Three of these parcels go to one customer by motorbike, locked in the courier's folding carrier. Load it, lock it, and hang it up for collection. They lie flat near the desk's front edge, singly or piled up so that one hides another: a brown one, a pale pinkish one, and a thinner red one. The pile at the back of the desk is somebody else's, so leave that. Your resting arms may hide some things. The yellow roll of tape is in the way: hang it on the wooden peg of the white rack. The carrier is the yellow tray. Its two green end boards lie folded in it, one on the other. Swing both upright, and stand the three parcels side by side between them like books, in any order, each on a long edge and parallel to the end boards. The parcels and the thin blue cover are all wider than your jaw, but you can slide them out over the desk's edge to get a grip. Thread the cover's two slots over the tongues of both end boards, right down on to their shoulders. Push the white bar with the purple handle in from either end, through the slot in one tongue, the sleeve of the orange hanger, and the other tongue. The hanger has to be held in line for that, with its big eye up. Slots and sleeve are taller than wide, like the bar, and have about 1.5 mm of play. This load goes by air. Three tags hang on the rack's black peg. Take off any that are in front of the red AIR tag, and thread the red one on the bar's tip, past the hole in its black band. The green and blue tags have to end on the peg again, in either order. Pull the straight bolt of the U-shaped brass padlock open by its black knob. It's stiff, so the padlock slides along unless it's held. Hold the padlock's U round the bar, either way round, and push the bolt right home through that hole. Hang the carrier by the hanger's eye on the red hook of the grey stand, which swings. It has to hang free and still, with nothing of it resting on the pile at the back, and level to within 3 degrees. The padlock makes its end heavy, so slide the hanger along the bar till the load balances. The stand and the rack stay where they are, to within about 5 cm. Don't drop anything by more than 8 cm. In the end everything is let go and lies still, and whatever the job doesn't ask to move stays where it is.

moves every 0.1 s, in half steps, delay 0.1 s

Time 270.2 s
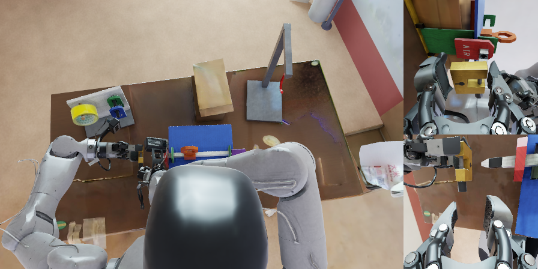C569 R459757314462581545591541505039e547661292 L452768333598518510518402499053e389726257

R494520502e504536512 L519502495
R492520506e507542515 L520500497e494490505
R491522505498502504500 L523500494e492488506
R495512504 L511502494
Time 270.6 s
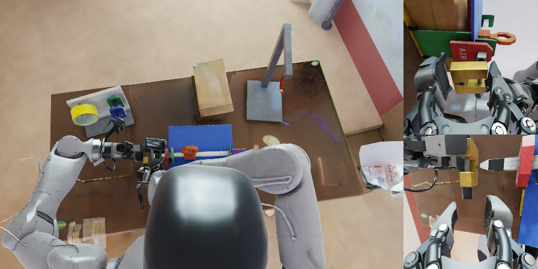C569 R457760315462581545591541505039e547666293 L456768333598517510517402499053e389726257

R498510504 L503500498
R497512505
R495514504e503530508
R494514502e506534508
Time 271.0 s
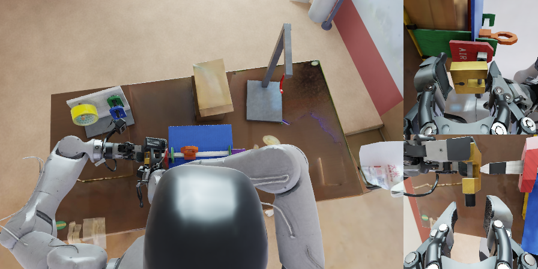C569 R457762316461580546591541505039e546668294 L456768332598518509518402499053e388725257

R492514503 Le495488509
R495508504 Le493486511
hold
Re504510502
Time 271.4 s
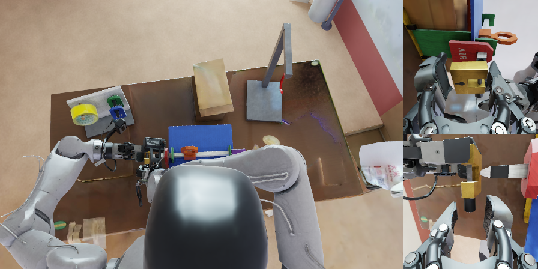C569 R456764317461580545591541505039e547673295 L456768332598517509518402499053e387724258

Re504510502
hold
hold
hold
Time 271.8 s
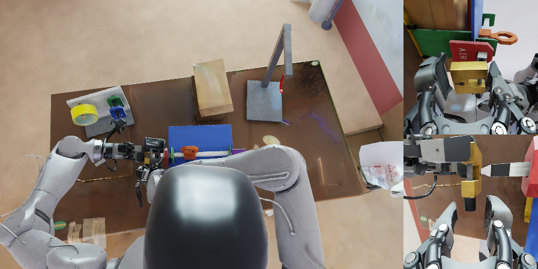C569 R456765317461580545591541505039e547674295 L456768332598518509518402499053e387723258

R500500500500500500461
R500500500500500500461
R500500500500500500474
R502500499499500498485
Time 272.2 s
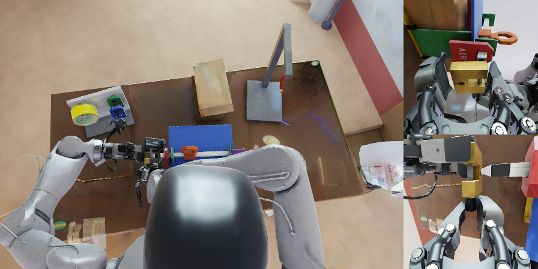C569 R456764317461580545591541505016e547674295 L457768332598518509518402499053e387723258

R502500499499500498485
R500500500500500500485
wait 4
R501500489
R502500480
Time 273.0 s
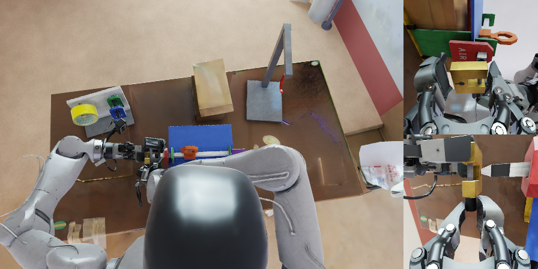C569 R456764317461580545591541505016e548674295 L457768332598517509518402499053e387723258

R503500478
R502500486e508518504
R500502487e509522505
R500502484
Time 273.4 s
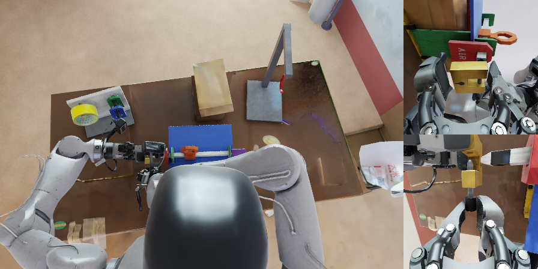C569 R456764314462580546591541505016e548675296 L457768332598517509518402499053e387723258

R501500482
R502500483
R502500486
R500500490
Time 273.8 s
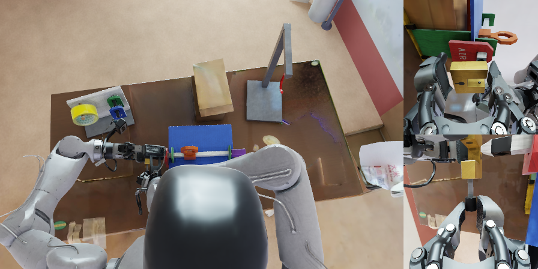C569 R456764311461580545591541505016e549677296 L457768332598517509518402499053e387723258

R499500496e504512502
Re504512502
hold
hold
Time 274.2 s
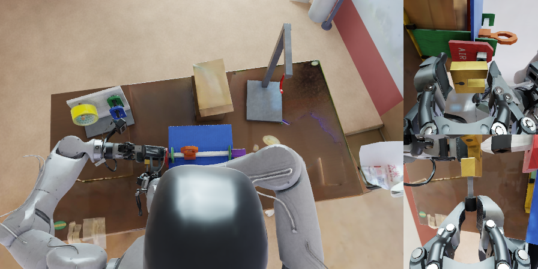C569 R456764310461580546591541505016e549678296 L457768332598517509518402499053e387723258

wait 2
R509502498 L510502503
R517502499 L518502504
R524502501 L525502503
R524500501 L525500503
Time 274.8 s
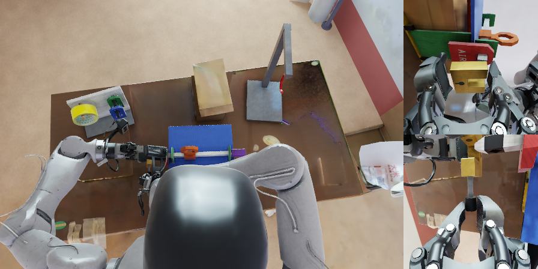C569 R459765311462580545591541505016e551678296 L459768332598517509518402499053e388724258

R520500499 L522500503
R512498498 L512498503
R510498500 L512498503
R513498500 L512500503
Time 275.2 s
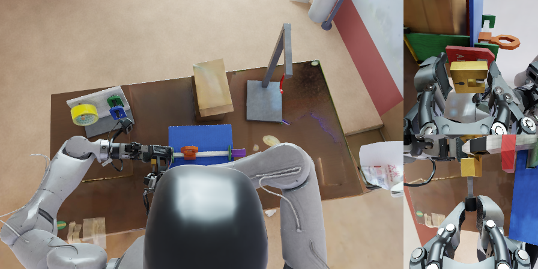C569 R462765311462581545591541504016e554677297 L462768333598517509517402499053e388725258

R514500499 L515500503
R514500499 L515500503e500494510
R512498498 L514500502e499492511
R506498498 L507498502
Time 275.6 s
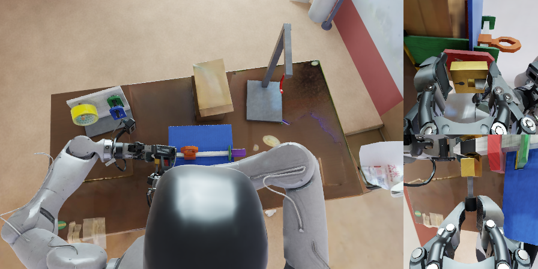C569 R465765311462581545591541504016e556676297 L465768333598517509517402499053e389725259

hold
hold
hold
R498498501
R497498505 L498498501
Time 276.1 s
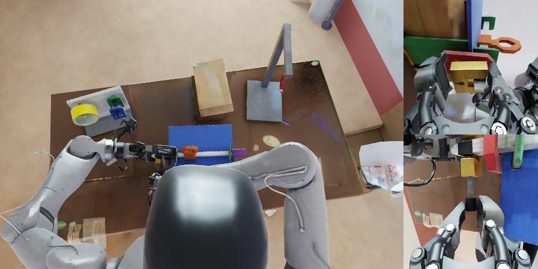C569 R465765311462581545591541504016e557676297 L466768333598517509517402499053e388724260

R496498511
R496498518
R497498522
R498498527 L503498498
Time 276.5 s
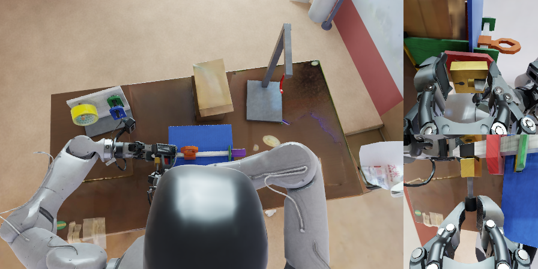C569 R465765312461581544591541505016e557676297 L465768333598518510518402499053e388724260

R499498524 L505498496
R499498524 L503498498
R498496527 L503498498
R500496528 L505498496
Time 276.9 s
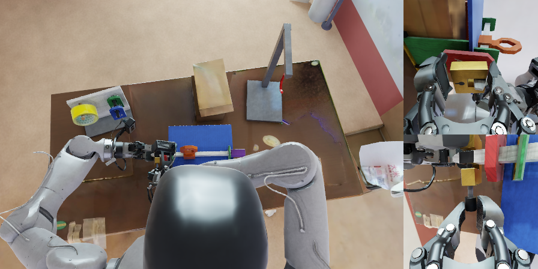C569 R464765315461581544591541505016e557675297 L465768333598518510518402499053e388724260

R501496520 L505498496
R501498514 L505498496
R500498510 L503500498
R500498510 L503500498
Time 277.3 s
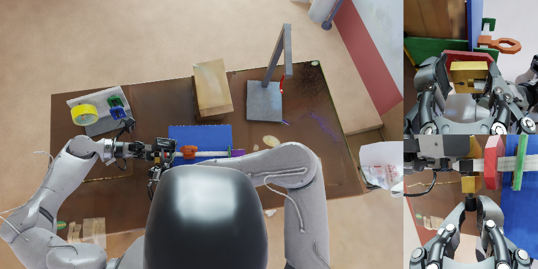C569 R464765317461581544591541505016e557675297 L465768333598518510518402499053e388724260

R500498510 L503500498
R500498510 L503500498
R500498510 L503498498
R501498507
R499498506
hold
